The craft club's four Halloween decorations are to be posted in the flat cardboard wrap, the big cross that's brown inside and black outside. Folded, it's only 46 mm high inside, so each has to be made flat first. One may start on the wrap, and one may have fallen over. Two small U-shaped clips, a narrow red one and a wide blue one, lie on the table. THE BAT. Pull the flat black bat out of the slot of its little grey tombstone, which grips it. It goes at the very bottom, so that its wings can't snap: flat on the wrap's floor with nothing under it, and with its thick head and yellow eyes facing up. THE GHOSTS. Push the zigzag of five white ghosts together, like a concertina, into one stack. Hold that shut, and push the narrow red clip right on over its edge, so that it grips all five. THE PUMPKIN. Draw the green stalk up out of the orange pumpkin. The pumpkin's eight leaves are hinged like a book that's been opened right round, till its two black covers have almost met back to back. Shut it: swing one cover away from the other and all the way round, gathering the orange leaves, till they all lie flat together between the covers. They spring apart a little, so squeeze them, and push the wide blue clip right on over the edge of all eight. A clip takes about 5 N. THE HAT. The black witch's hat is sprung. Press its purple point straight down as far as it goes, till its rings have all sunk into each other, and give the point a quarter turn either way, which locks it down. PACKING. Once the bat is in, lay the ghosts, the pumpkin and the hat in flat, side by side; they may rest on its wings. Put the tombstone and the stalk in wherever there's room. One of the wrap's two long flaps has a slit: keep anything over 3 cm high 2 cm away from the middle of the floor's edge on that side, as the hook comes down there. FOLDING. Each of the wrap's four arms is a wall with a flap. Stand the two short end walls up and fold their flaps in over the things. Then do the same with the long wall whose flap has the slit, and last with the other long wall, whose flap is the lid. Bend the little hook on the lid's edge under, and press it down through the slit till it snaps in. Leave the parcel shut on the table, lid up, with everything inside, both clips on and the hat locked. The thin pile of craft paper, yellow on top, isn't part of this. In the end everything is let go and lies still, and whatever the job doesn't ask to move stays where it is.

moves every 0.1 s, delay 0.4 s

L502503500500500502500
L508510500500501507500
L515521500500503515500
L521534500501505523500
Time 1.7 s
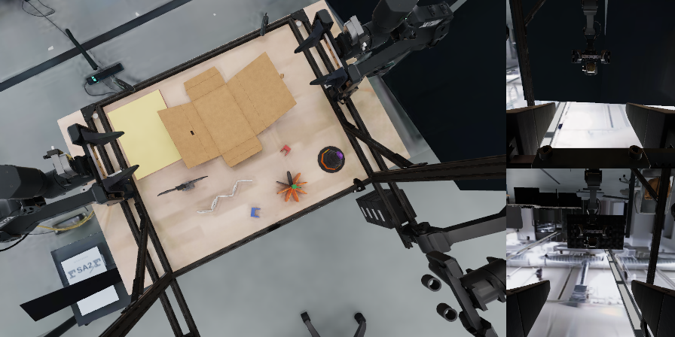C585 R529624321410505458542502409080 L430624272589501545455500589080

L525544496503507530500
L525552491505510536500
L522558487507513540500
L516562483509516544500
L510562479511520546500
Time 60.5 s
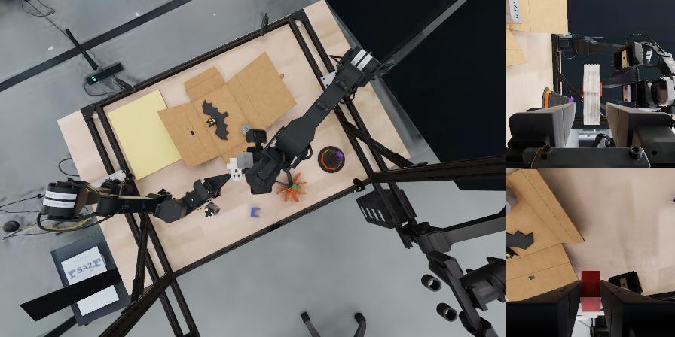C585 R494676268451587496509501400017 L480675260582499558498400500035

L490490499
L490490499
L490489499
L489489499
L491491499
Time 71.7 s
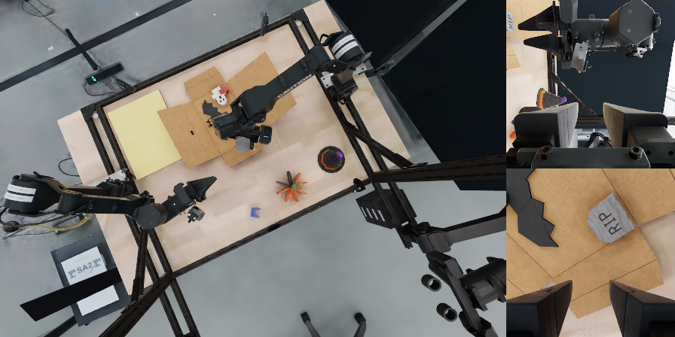C585 R493699288484598489599516500035 L470666258582499558498400500028

R553491460513469504500
R550490467511472504500
R543491475509476504500
R536493481508480504500
R526494487506486503500
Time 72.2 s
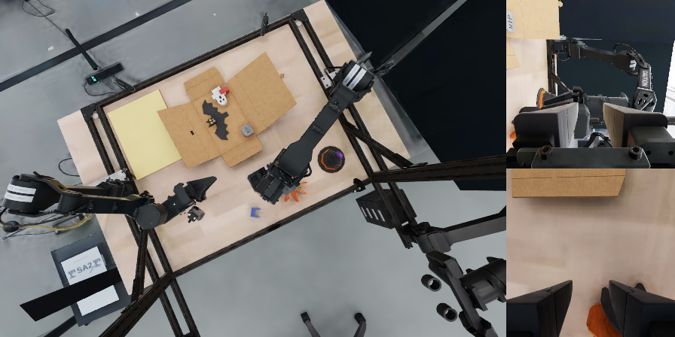C585 R520694261481598503579513560035 L470666258582499558498400500028

R516496493503491502500
R505499498501497501500
hold
hold
hold
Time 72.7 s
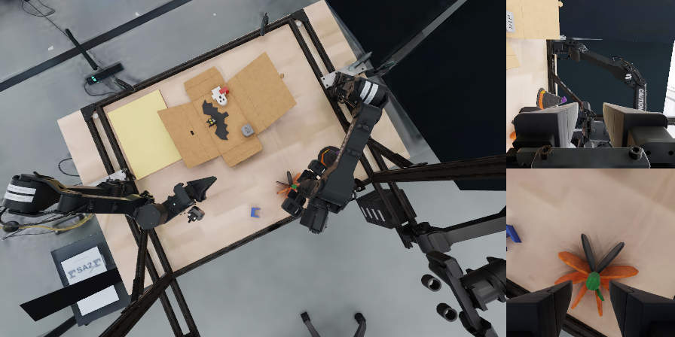C585 R536690252474596507555508583035 L470666258582499558498400500028

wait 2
L502500499499501500500
L508502498497503500500
L518503496494506499500
L526506494491508498500
L533509493488510498500
L538513493484511499500
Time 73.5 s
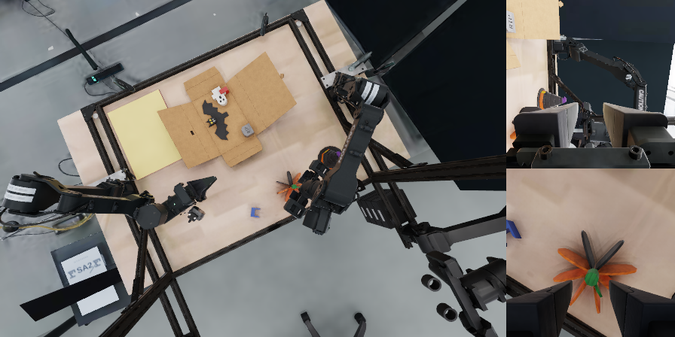C585 R536690252474596507555508583035 L471666258582500557499400502028

L542516494481512499500
L544521494478513500500
L544524495475513501500
L543528496472513503500
L540529498469512505500
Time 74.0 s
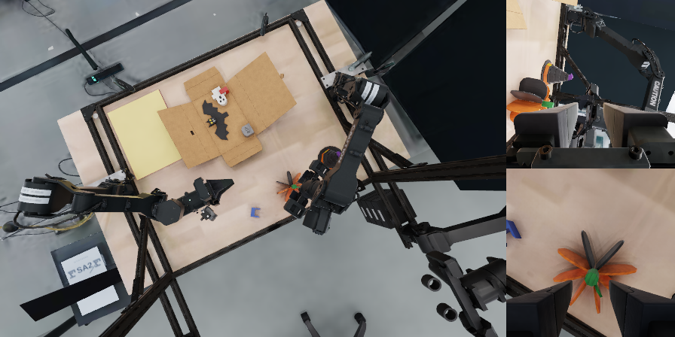C585 R536690252474596507555508583035 L488672256590510542499403526028

L536530500468510506500
L531532501467509507500
L526532503467507508500
L521529504468506509500
L517526504470505509500
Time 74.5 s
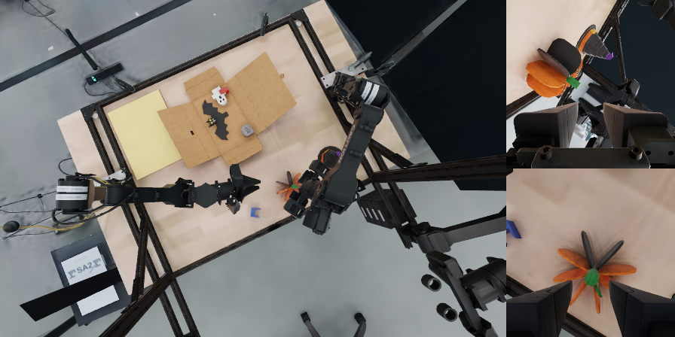C585 R536690252474596507555508583035 L508687255595529513513428568028

L513523505472504509500
L509520504475503508500
L506515504480502507500
L504510503485501505500
L502506502491501503500
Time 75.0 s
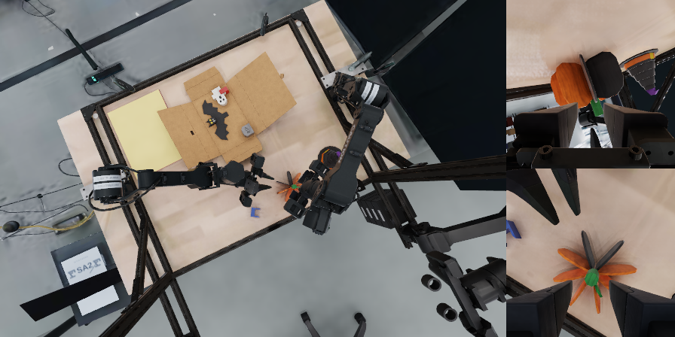C585 R536690252474596507555508583035 L518702257589543485527476593028

L501502501497500501500
hold
hold
hold
hold
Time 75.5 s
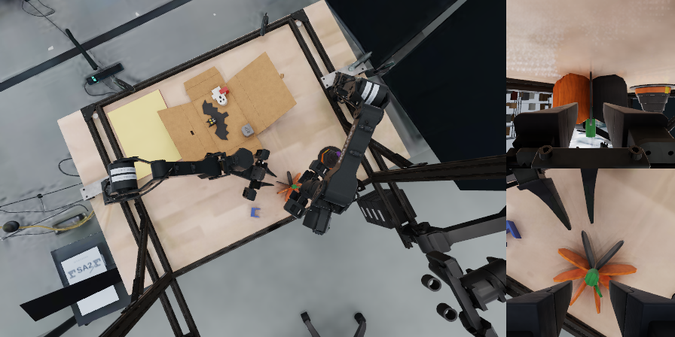C585 R536690252474596507555508583035 L520707258586545474529500596028

R499505500 L504505498499500501500
R499512500501499499500 L508509497
R498514501 L509510496500499502500
R499514500 L510509496
R500514500 L513506496
R500512499 L510505497
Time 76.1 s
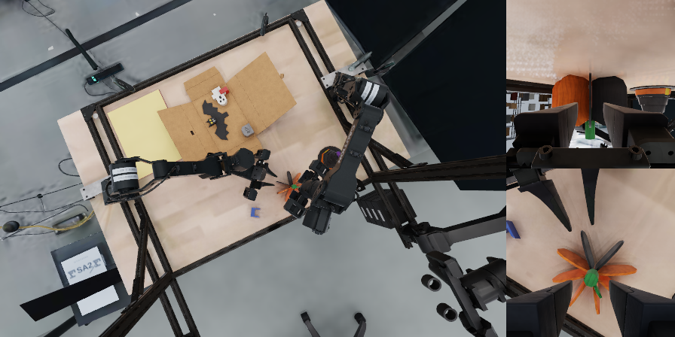C585 R536692252474596508555508583035 L521708257585546474529501596028

R500506499500500500491 L505501498499500499487
R500502500500500500491 L501501500499500500486
R500500500500500500494 L500500501500500500492
hold
hold
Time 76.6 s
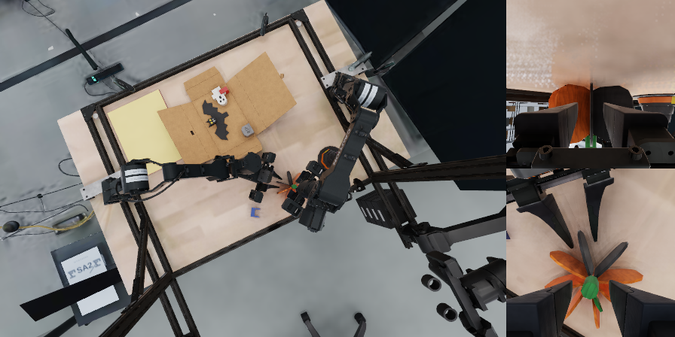C585 R536698252475596508555507583033 L526711256585547475528501596023

hold
hold
R500500499500500500473 L500500500500500500485
R500500500500500500473 L500501499500500500485
R500500500500500500485 L500500500500500500495
R501501500500500500485
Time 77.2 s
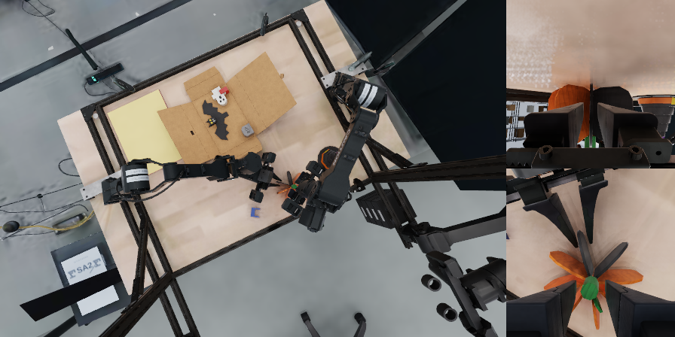C585 R536698252475596508555507583027 L526712256585547475528501596015

R501500500500500500485
hold
R500495500
R500490500
R500487500
R500489501
R500489500
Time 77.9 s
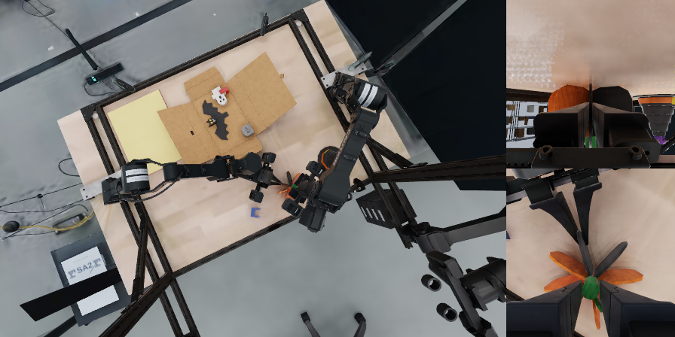C585 R536698252475596508555507584015 L526711256585546475528501596003

R500490500
R500491500
R500492500
R500493500
R500494500
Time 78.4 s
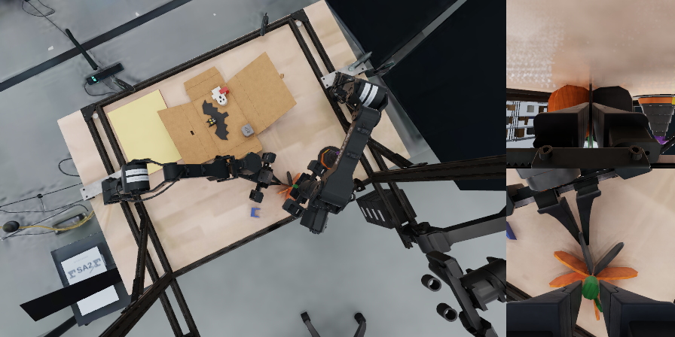C585 R536692252475596509555507584015 L526711256585546475528501596003

R500495500
R500495500
R500494500
R500495500
R500495500
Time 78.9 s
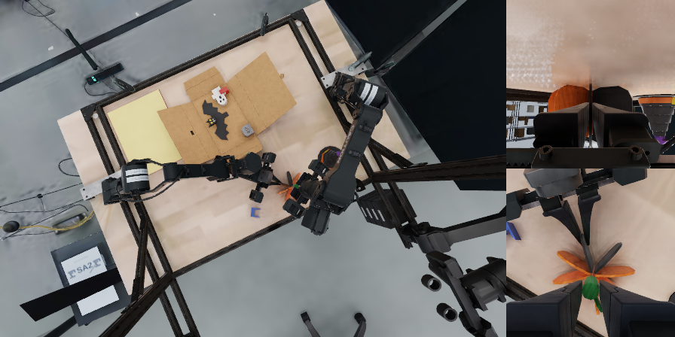C585 R536689252475596509555507584015 L526711256585546475528501596003

R500495500
R500495500
R500495500
R500495500
R500495500
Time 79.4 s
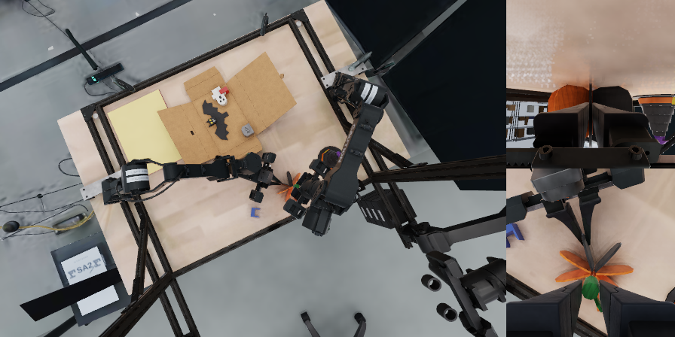C585 R536687252475596508555507584015 L526711256585546475528501596003

R500497500
hold
hold
hold
hold
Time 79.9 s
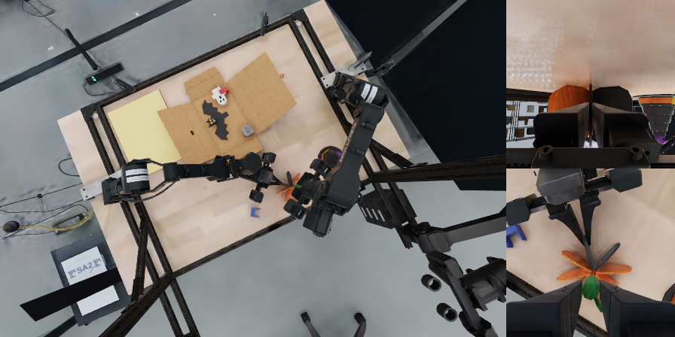C585 R536684252475596508554507584015 L526711256585546475528501596003

R498498504499502499490
R492494514496507497490
R485489529493513494490
R480484541489519492490
R480483552487523491490
R484483559484525491490
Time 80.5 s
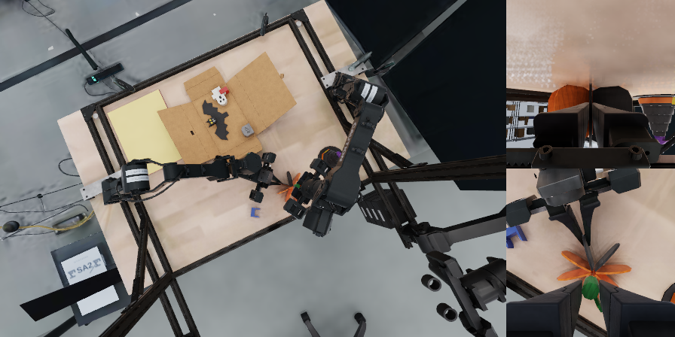C585 R534683254476597508557507582015 L526711256585546475528501596003

R490485562483526491490
R497487560482527492490
R503491554482525494490
R507495546483522495490
R508497536486519497490
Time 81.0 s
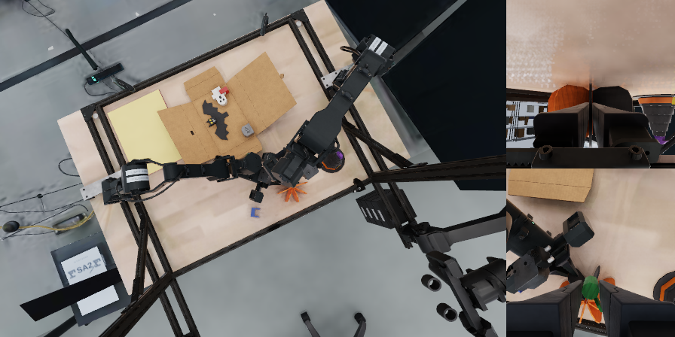C585 R525674280490599490586513550015 L526711256585546475528501596003

R509500526489514497490
R506500515493508499490
R502500506497503500490
hold
hold
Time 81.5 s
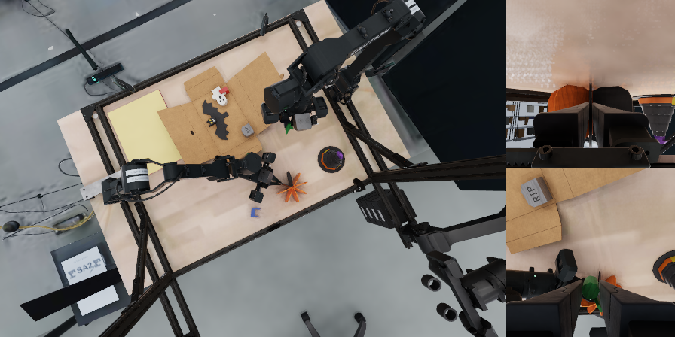C585 R528671302490594468598514511015 L526711256585546475528501596003

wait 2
R498502500500501499490
R491505498498503499490
R481509497495506500490
R473515497493508500490
R465519498492510499490
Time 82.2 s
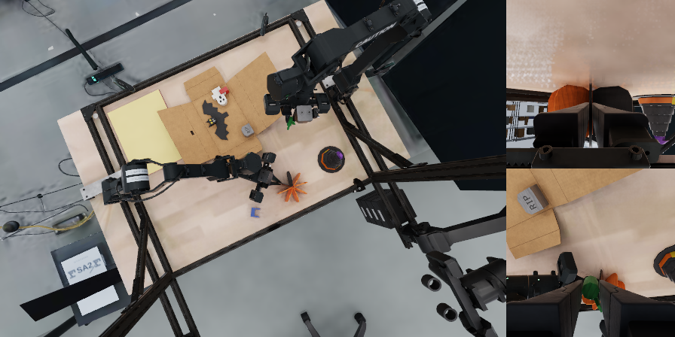C585 R528671304490593466599514508015 L526711256585546475528501596003

R459523501490512499490
R456526505489514500490
R455528509488514500490
R456529514487514501490
R457530519487514501490
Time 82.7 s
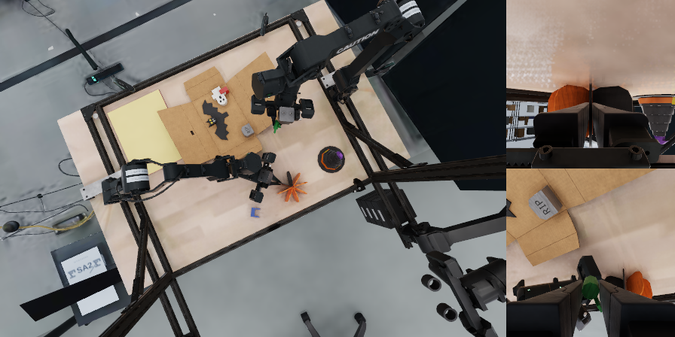C585 R516678303486590458599513494015 L526711256585546475528501596003

R461530523487514501490
R466528526488513502490
R472526527489512502490
R477523526490511502490
R483521524491509502490
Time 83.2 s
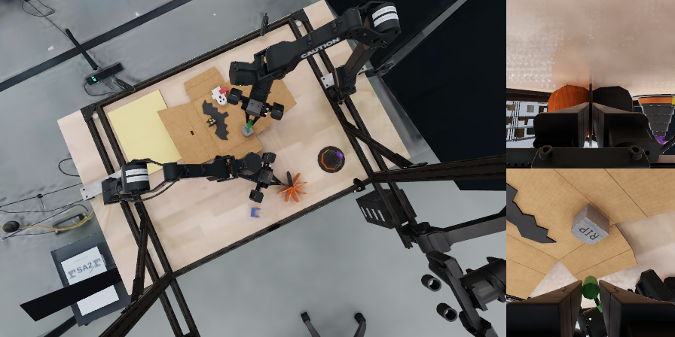C585 R492695310471578444593509465015 L526711256585546475528501596003

R488516521493507502490
R492512516495505501490
R495507509497503501490
R499503503
hold
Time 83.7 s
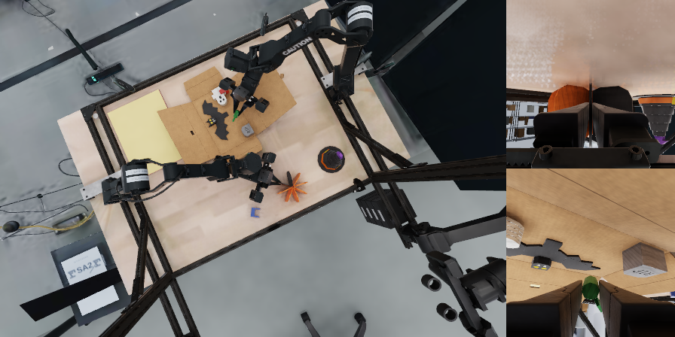C585 R482706323458567438585505447015 L526711256585546475528501596003

hold
hold
hold
R500504500 L496500497500497500498
R499506500 L491501494500495500498
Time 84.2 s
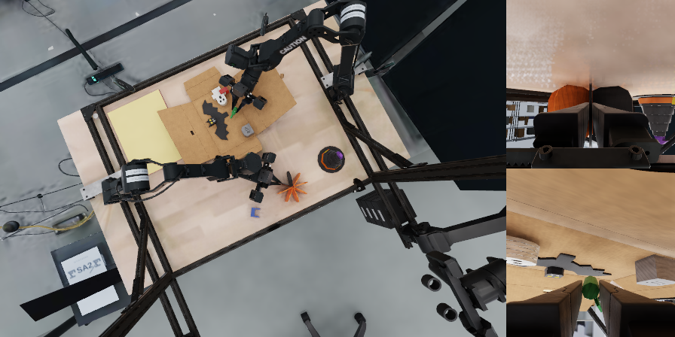C585 R481708325456565438583504445015 L526711256585546475528501596003

R500508500 L490501493500495500498
R500506500 L491501494500495500498
R500507500 L492502494499496500498
R500506500 L493501495499496500498
R501505500 L493501495500496501498
R501503499 L493501496500496501498
R500502500 L494501496500497500498
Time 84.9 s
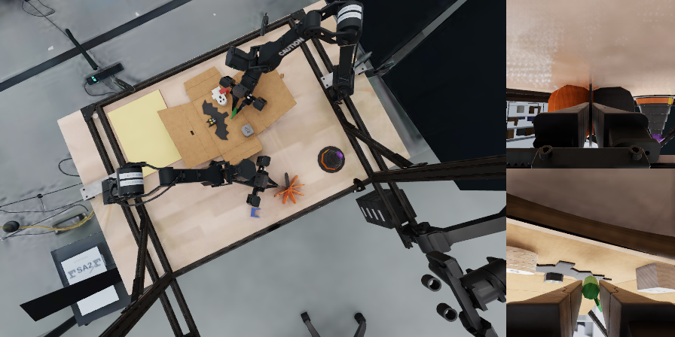C585 R481711325456565438583504445015 L522712253587546482520500598003

L494501496500497500498
L495501496
L495501497500498500498
L495501497499498500498
L496502497
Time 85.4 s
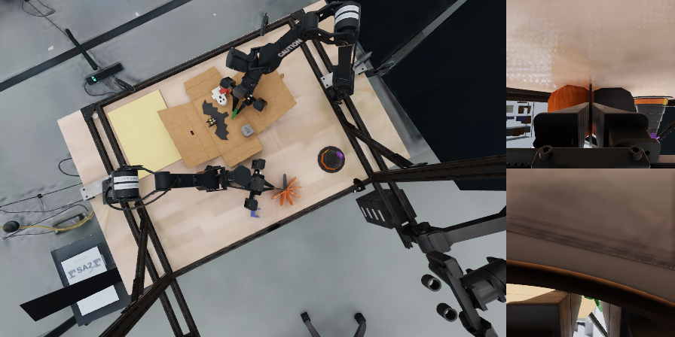C585 R481712325456565438583504445015 L519712251588546486515501599003

R500500500500500500515 L497502497500498501498
R500500500500500500515 L497501498
R500500500500500500513 L496501498500498500498
L495502497500498500498
L495502497500497500498
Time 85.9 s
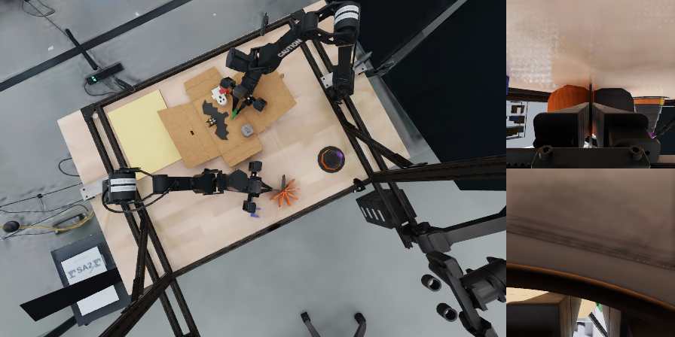C585 R481712325456565438583504445016 L517712250588546489512501599003

L495501497
L496501498499498501498
L496501498499498501498
L497501498
L498501498
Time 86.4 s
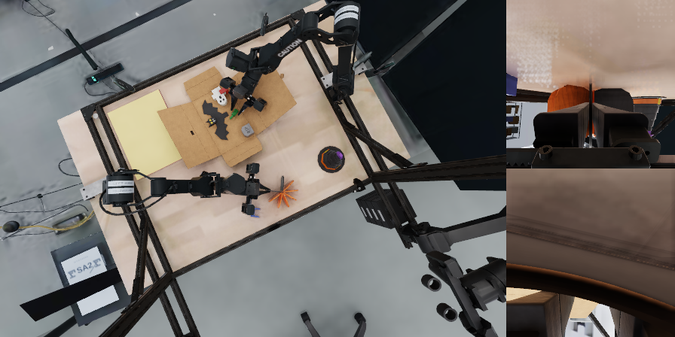C585 R481712325456565438583504445029 L515712249588546493508500600003

hold
hold
hold
hold
hold
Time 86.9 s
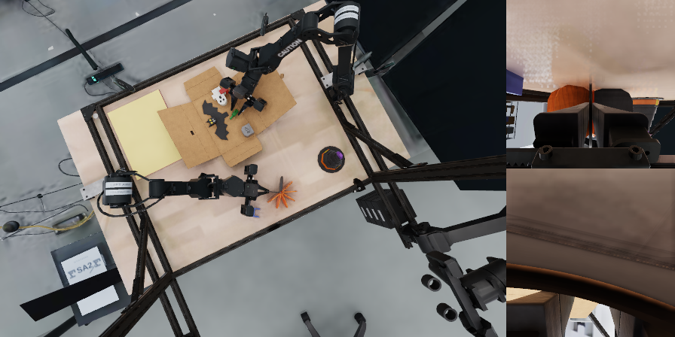C585 R481712325456565438583504445029 L514712248588547494506501600003

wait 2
R500494499
R500488499
R500484500
R500484500
R500489500
R500489500
R501488500
R500485499
R500484499
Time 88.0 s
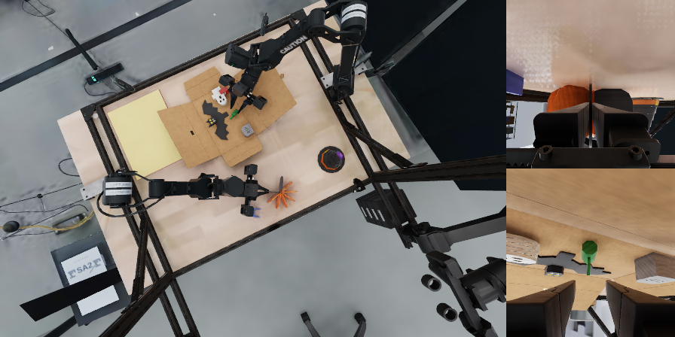C585 R481706325456565438583504445029 L514712248588547494506501600003

R500489500
R501490498500501499493
R502489495501502497493
R503486493501503496495
R503486494501503496500
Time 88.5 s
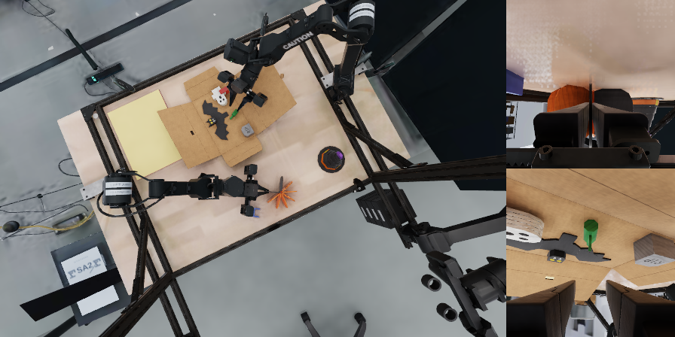C585 R481700325456565438583504445029 L514712248588547494506501600003

R503486494501503496500
R503486494501503497500
R503486493501503497500
R503487494501503496500
R503487494501503496492
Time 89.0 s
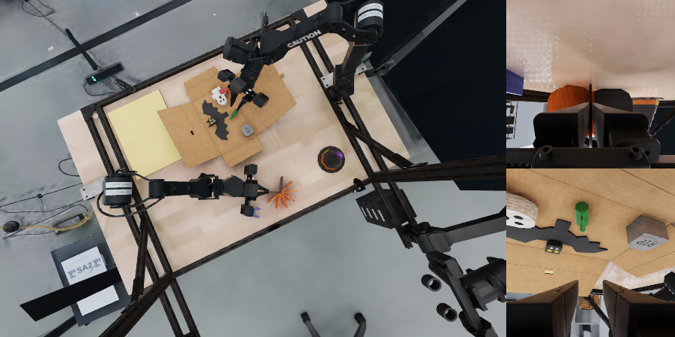C585 R482695323457568441581500441023 L514712248588547494506501600003

R503487494501502496492
R503487494501503496495
R503486494501503496500
R503486494501503497500
R504486494501503497500
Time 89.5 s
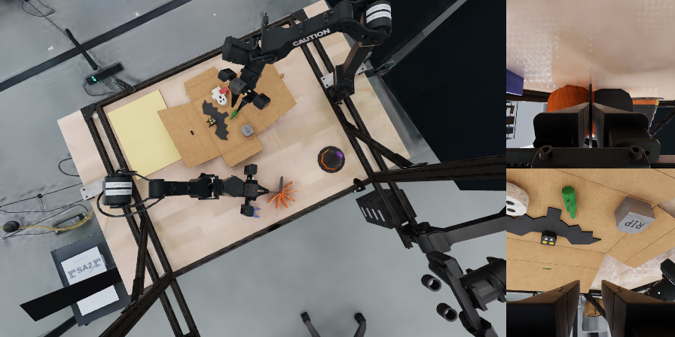C585 R483688320459573445578496437016 L514712248588547494506501600003

R503486494501503496500
R503486494501503496500
R503487494501503496493
R503487494501503496493
R503486494501503497500
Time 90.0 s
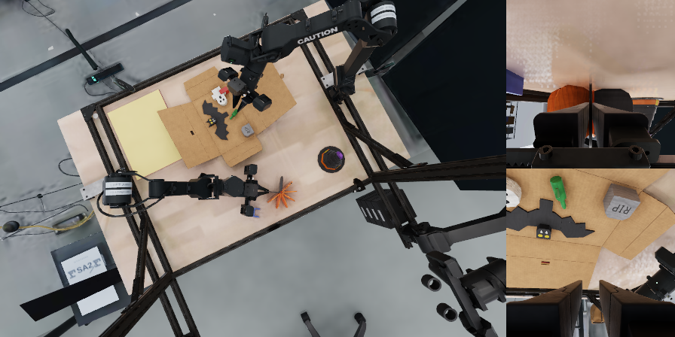C585 R485682317461576448574493433015 L514712248588547494506501600003

R503486495501503497500
R504487494501503496500
R504487494501503496500
R503487494502503496500
R503487494501502496500
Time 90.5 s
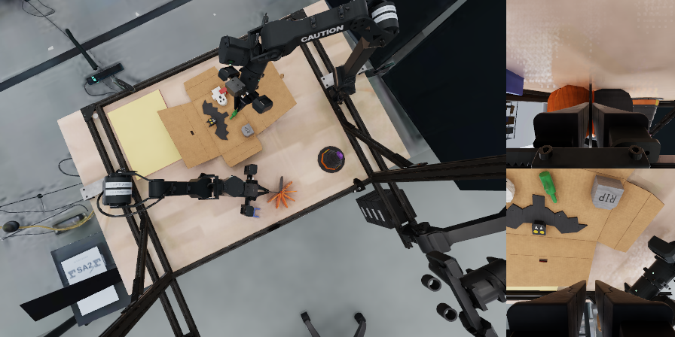C585 R486675314464580452570489429007 L514712248588547494506501600003

R502493497
R502494497500501498493
R502492496501502498493
R502490495501502498500
R502492497501502498500
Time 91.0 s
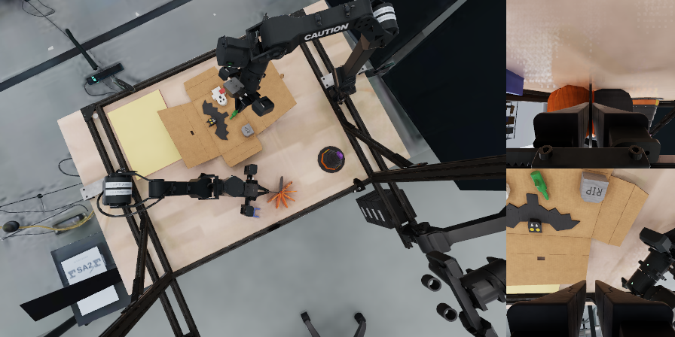C585 R487668311467583455566486426007 L514712248588547494506501600003

R502493497501502498500
R502493497500502498500
R501494497500501498500
R501495498
R502495497500501498500
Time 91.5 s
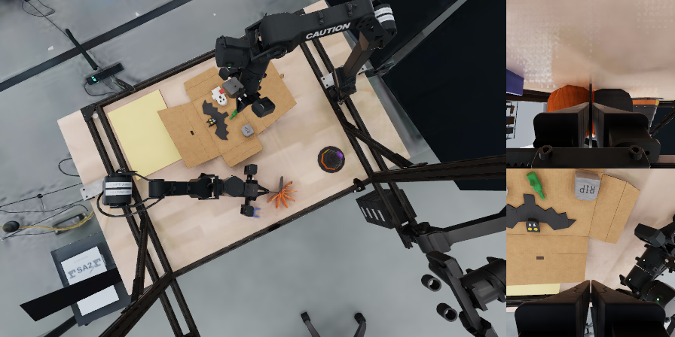C585 R488665309468585457563485424000 L514712248588547494506501600003

R502495498
R501496498501501499500
R501496498501501499500
R501496498
R501496498500501499500
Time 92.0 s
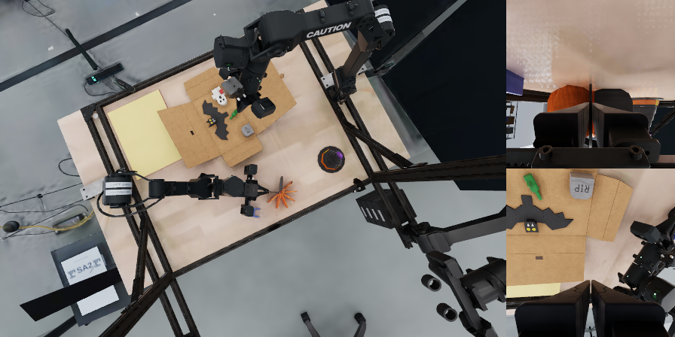C585 R489662308470586458561483423000 L514712248588547494506501600003

R501496498
R501495498500501499500
R501495498500501498500
R501495498
R501496498501501499500
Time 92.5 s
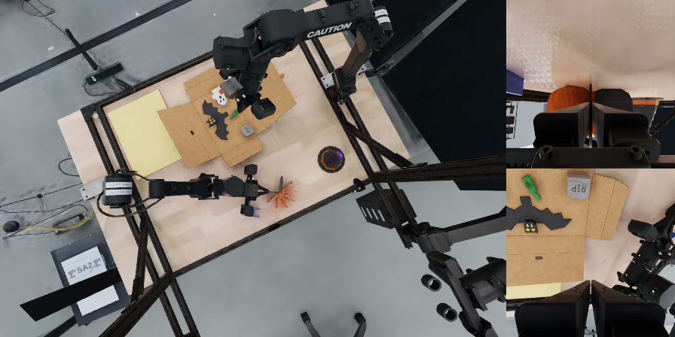C585 R489660307471587459560483422000 L514712248588547494506501600003

R500497499
hold
hold
hold
hold
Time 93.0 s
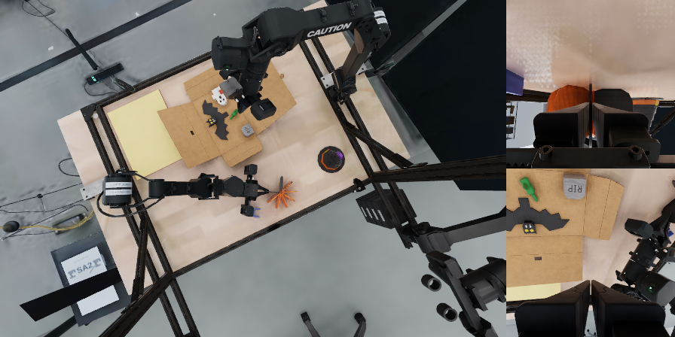C585 R490658306472588461558483421000 L514712248588547494506501600003

R500502499
R500504495501502499500
R500510491502504497500
R500514484503506496500
R501519480504508495500
R502522476506510495500
R503524473507511495500
R505525470507513496500
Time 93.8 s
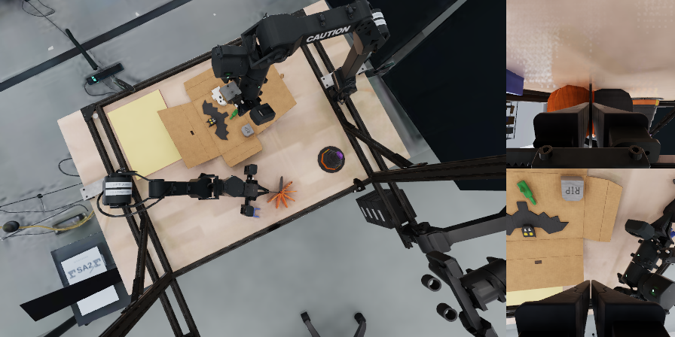C585 R490662303473589464554483418000 L514712248588547494506501600003

R507526467507514498500
R510527465507514500500
R512527463506515502500
R515526464506515503500
R518525464505514505500
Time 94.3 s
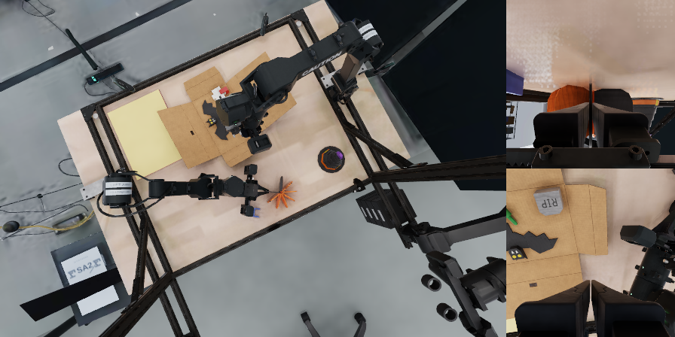C585 R492673288474594480536490407000 L514712248588547494506501600003

R519523466504513507500
R520522466503512508500
R520519469501512509500
R521516472500511509500
R521514475499509509500
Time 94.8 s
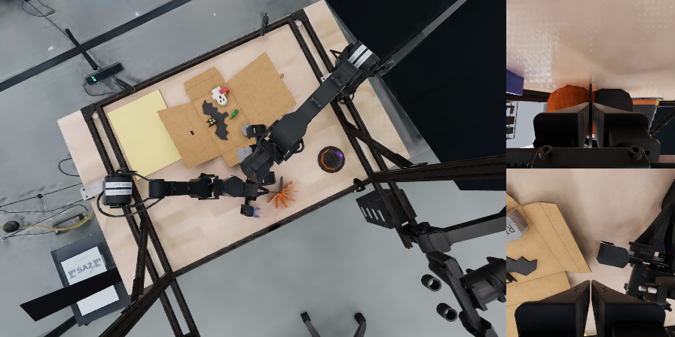C585 R501686270464593497513502401000 L514712248588547494506501600003

R519512479499507508500
R515509484498506507500
R511506489498504505500
R506504494499502503500
R502501498
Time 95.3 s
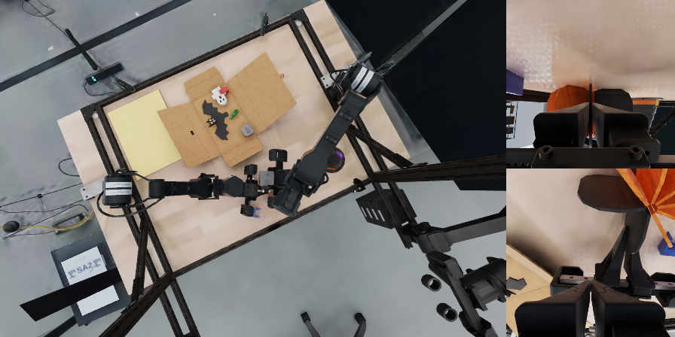C585 R511695257450586505496503400000 L514712248588547494506501600003

hold
hold
hold
hold
hold
